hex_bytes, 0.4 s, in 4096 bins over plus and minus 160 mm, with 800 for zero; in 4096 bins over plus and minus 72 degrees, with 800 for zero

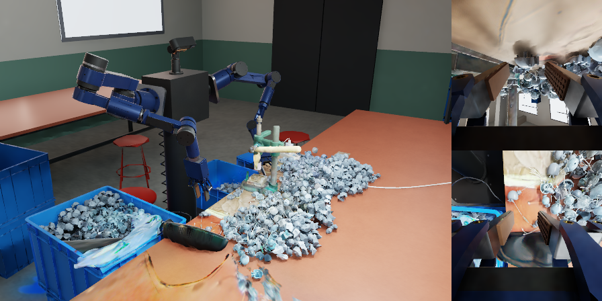R -94 720 1439, 14 97 21, 83 0 -55, 37. L 233 826 1903, 26 58 -77, 95 0 31, 53. Camera 860, 0 34 94, 100 0 0

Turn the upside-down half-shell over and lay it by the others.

8008008008008008007EF8698038B47F9802801D51
